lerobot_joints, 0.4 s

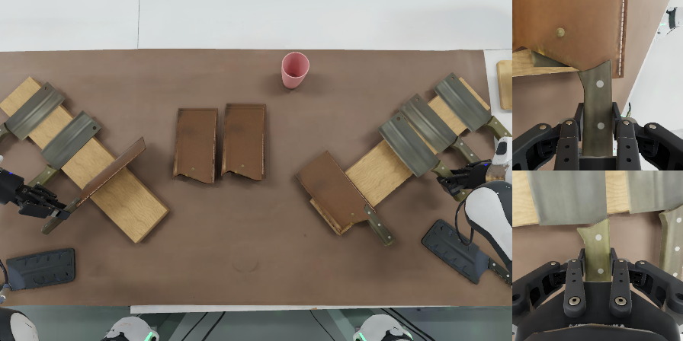R joints 32 -3 -50 -135 5 138 -51, 507 -543 74, 12 7 -99, 52 -85 0, 34. L joints -24 28 54 -104 -36 67 84, 419 501 114, -45 -65 -61, -42 -44 79, 32. Camera 436 -8 860, 12 0 -99, -1 -100 0
{"right_j1.pos": 31.8, "right_j2.pos": -2.6, "right_j3.pos": -49.5, "right_j4.pos": -134.6, "right_j5.pos": 5.0, "right_j6.pos": 138.5, "right_j7.pos": -51.0, "right_grip.pos": 39, "left_j1.pos": -24.0, "left_j2.pos": 27.6, "left_j3.pos": 53.8, "left_j4.pos": -104.1, "left_j5.pos": -36.1, "left_j6.pos": 67.1, "left_j7.pos": 83.9, "left_grip.pos": 37}

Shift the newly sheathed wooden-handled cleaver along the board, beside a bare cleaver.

{"right_j1.pos": 31.8, "right_j2.pos": -2.6, "right_j3.pos": -49.5, "right_j4.pos": -134.6, "right_j5.pos": 5.0, "right_j6.pos": 138.5, "right_j7.pos": -51.0, "right_grip.pos": 0, "left_j1.pos": -13.6, "left_j2.pos": 33.1, "left_j3.pos": 48.4, "left_j4.pos": -96.0, "left_j5.pos": -44.4, "left_j6.pos": 57.2, "left_j7.pos": 93.8, "left_grip.pos": 0}
